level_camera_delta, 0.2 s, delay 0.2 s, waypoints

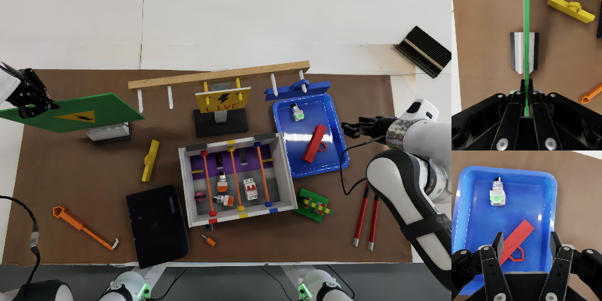R 438 658 191, -12 90 42, 96 0 28, 59. L -468 556 208, 1 100 -2, 17 -2 -98, 6. Camera 866, 2 99 15, 100 -2 0

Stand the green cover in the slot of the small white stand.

R501500500500500501501 L496509505499500501494
